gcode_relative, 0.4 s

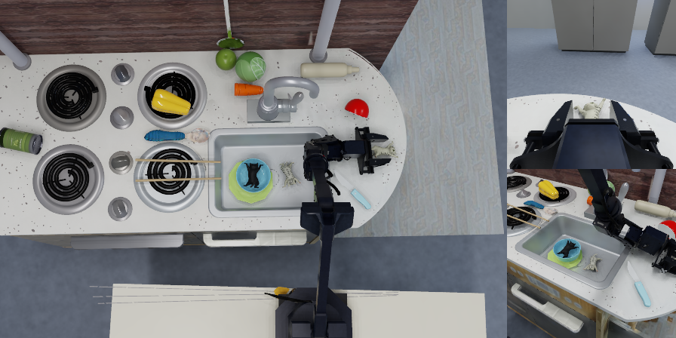R 361 -155 20, 6 -97 -25, -100 -7 0, 41. Camera 75 113 1321, 19 0 -98, -1 -100 -1

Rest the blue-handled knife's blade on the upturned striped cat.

G91 G1 X-4.3 Y5.5 Z15.5 A1.2 B0.5 C-1.0 S44.4
